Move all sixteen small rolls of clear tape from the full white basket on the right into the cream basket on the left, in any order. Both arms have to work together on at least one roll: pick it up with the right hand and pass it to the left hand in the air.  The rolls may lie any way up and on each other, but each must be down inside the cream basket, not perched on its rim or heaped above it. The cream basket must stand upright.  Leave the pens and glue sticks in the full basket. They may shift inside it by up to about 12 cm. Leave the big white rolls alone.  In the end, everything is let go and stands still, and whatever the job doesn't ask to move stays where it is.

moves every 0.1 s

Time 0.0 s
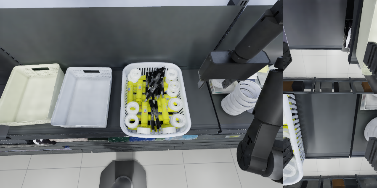C563 R561606311502600501600498502080e572595252 L345608302501600499600499505080e356597246

R491498500501502499500 L504499501500500500492
R483495500501503499500 L508497504501500499492
R470492500505512496500 L517493507503500499500
R462489501508522492500 L524490510505500500500
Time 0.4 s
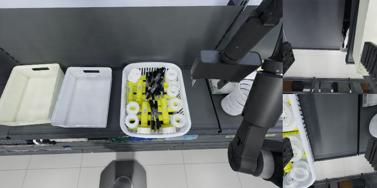C563 R553605310508600505599493485080e565596253 L349607304500600501600500506074e358596246

R457489501510525490500e464500504 L529489512506500500500
R457489501511527490500e465497505 L530488512507499499500
R458488500511527489500 L531487512508499499500
R457488500510527489500 L531488512508500499500e508499501
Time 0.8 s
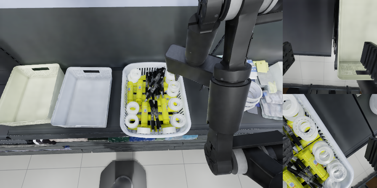C563 R537601310528595513580484442080e549595253 L360602309499599510600500508074e365595247

R457488500510527490500 L531488511508500499500e504499502
R457489500510527490500 L529488511508500500500
R457489500510527490500 L530488512507500500500
R456488499510528490500 L531488512507500500500
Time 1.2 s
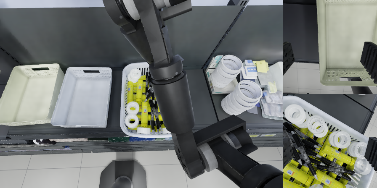C563 R521597309548587511543487411080e529590254 L371597314497598521600501510074e368594248

R456488499510528490500e455475506 L531487511508499500500e502497504
R457489499510527490500e457471508 L530487511508499499500e498497505
R461488500508523490500 L523489510505501500500
R461489500506519492500 L521491508503500500500
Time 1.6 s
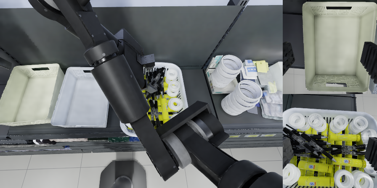C563 R505593308563578501503499400080e512580255 L382593318496596529599501511074e369593250

R470491500503510496500 L516493506
R479493499e493483509 L511495504e489496507
R490496500e504491510 L506496502e486498506
R500497503 L499497502
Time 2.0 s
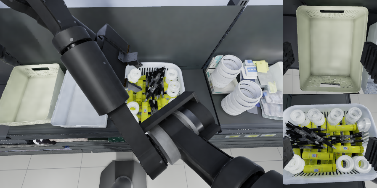C563 R497591307564577499498500400080e506573256 L385592320496595529599501512074e368591252

R502499501 L501498501
L501499501
L501499501
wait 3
R498507496500501500472
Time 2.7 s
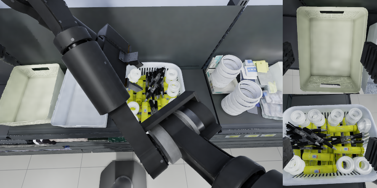C563 R497591308564577499498500400073e506574256 L386592320496595530599500511074e368591252

R496514493500502500472
R493533486500506500487
R491548480500509500500e502517486
R492550482498507500500e506516489
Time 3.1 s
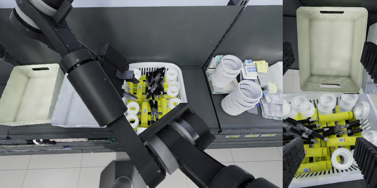C563 R494605302563577494489502401054e505579252 L386592320496595530599500511074e368591252

R496544490499504500500
R499532495
R500521496
R500510498e508501505
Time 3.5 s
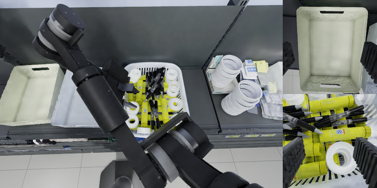C563 R493617300563578491486500401053e506582249 L386592320496595530599500511074e368591252

R500503499e508499507
R503499502
hold
hold
hold
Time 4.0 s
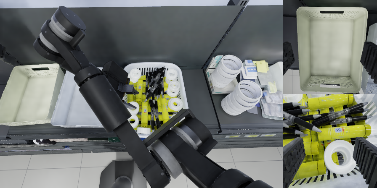C563 R493617300563578491486500401053e508582250 L386592320496595530599500511074e368591252

R500503500500500500473
R500507500500500500473
R500511500500500500487
R500513499e508500505
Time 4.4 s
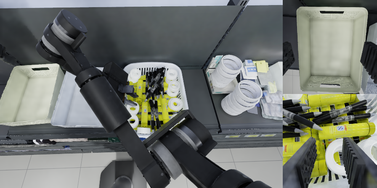C563 R493620300562578492486501401027e508583250 L386592320496595530599500511074e368591252

R500512499e510499507
R503509502
R501506501
R500504499
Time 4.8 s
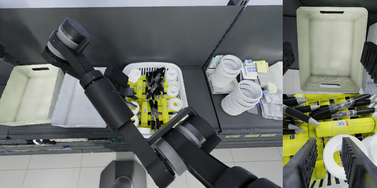C563 R493623300563577492486501401026e511583251 L386592320496595530599500511074e368591252

R500502499499500500481e507497507
R500501500499500500481e508496509
R502499503501500499492
R501500501501500499492
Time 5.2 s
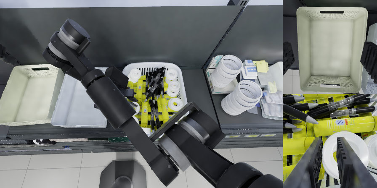C563 R493624300563577491486500401015e512582253 L386592320496595530599500511074e368591252

R500500500500500500492
hold
hold
R500491500 L509501498500501498500
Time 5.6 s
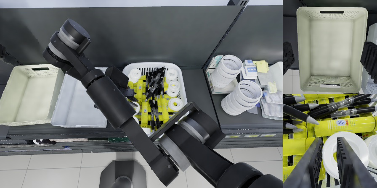C563 R493624300563577491485500401015e513582253 L386592320497595530599500511074e369591252

R500482500 L518501496500501495500
R497466503500500507490 L528501494499503484500
R493453504500500514490 L534502492497505475500e503507490
R488460508502500525490e515495514 L535502492496505470500e497510488
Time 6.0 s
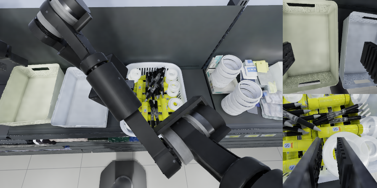C563 R490610300550586490486496401015e514580256 L399592318525593528596473505074e372593249

R484472510502500532490e516502508 L530501493496505469500
R483480512501501534490 L531502492496505469500
R479484512500501534490 L533502492496505468500e501515478
R476487511499501534490 L533502492495505468500e494517478
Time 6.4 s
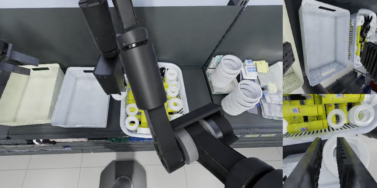C563 R483601304510599490489491401015e517581258 L412591316563575522577436498074e374598242

R475489512499501535490 L528504493495505469500
R474492512499501535490e503511493 L530504493495505469500
R473493511499501534490e505513492 L532503492494505469500e499514476
R475495512500501533490 L532502493495505468500e493514478
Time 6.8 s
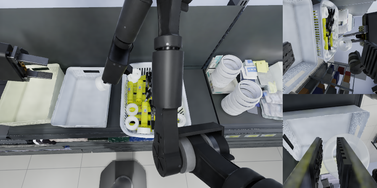C563 R470596310454588488497484401015e516586254 L427590313594533511533406497074e376604232

R475496512499501534490 L529506493495506470500
R472498512498501529490 L532505493495505476500
R470499513499501523490e503507495 L536503494496503481500e505505489
R476498510499500512490e512504502 L528501496498502490500e493506492
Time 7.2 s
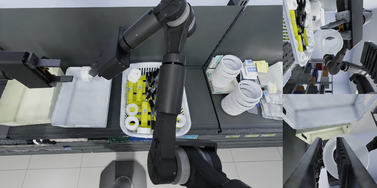C563 R457595315424564487503483402014e514589249 L440591312600500505500400500074e378606226

R487502507 L517506496
R493500504 L508503499
R498499501 L503500499e494502499
Re505502501 L501499500e494502499
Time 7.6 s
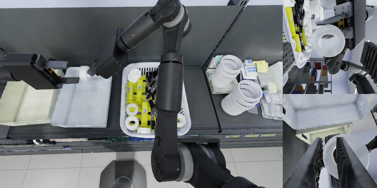C563 R455595316424563486503482402014e516589251 L444591311600500504500400500074e376607226

L499502499
hold
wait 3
L504499500
L508498499
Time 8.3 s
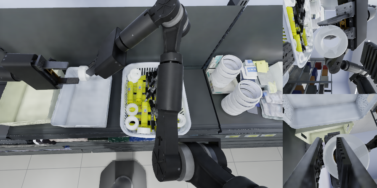C563 R455595316424563486503482402014e517589251 L444592311600500504500400500074e375607226

L513497498e488504499
L517497498e483505500
L515502497
L514501498
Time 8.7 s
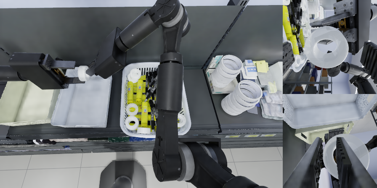C563 R455595316424563486503482402014e517589251 L450591311600500504500400499074e372608226

L510499499500500500489e485503502
L507499499500500499489e476504504
L501504499500500501473
L500503499499500501476
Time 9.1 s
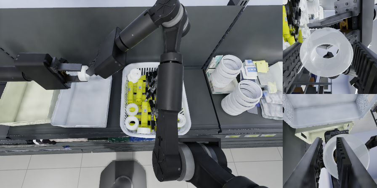C563 R455595316424563486503482402014e517589251 L453591311600500505500400500052e368609226

L500501499500500500489e486501503
L500500500500500500493e486500504
L500502499500501501494
L500500500500500500494
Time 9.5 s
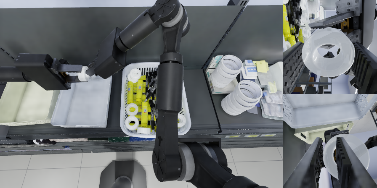C563 R455595316424563486503482402014e517589251 L453591311600500505500400500047e364609227

L500500500500500500504
hold
hold
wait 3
R500500500500500500514
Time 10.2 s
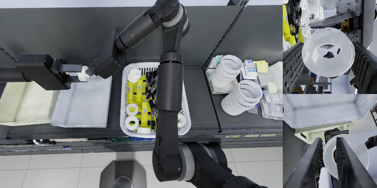C563 R455595316424563486503482402017e518589251 L453591311600500505500400500047e363609227

R500500500500500501513
R507500498500500500505e517506501 L492500501e480500504
R514501496e524509501 L484500502e473500505
R526507489501500489500 L465505507501499509500
